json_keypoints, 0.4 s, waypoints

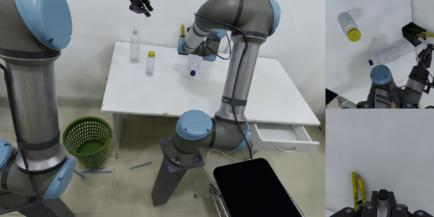R 723 -600 891, 89 2 -45, 3 -100 1, 16. L 530 -254 1085, -1 -66 -75, 75 -50 43, 29. Camera -332 0 1478, 58 -29 -76, -28 -95 15
{"right": {"points": [615.9, -601.8, 944.7, 722.5, -581.8, 890.3, 723.4, -617.8, 890.7]}, "left": {"points": [530.9, -174.7, 1174.8, 547.9, -266.5, 1095.5, 511.5, -242.1, 1074.4]}}

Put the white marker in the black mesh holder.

{"right": {"points": [616.5, -601.8, 918.3, 723.2, -589.7, 863.6, 723.7, -609.6, 863.9]}, "left": {"points": [531.1, -174.7, 1174.9, 547.6, -266.2, 1095.4, 512.0, -242.3, 1074.7]}}
